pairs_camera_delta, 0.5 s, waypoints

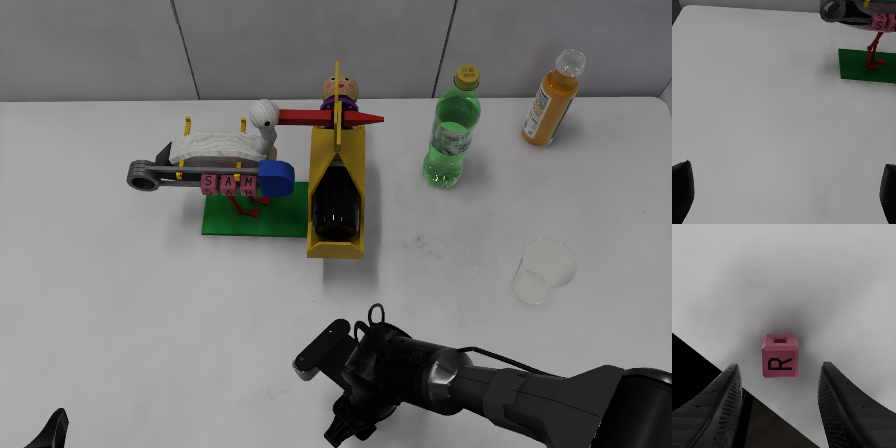R 42 232 813, -2 46 89, 70 -63 34, 40. L -322 196 619, 0 -46 89, 100 -5 -3, 99. Camera 879, 0 -46 -89

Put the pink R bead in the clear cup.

R: position x=+0 y=+18 z=+32 rotation rx=-0.4 ry=+1.2 rz=-0.7 grip=-1
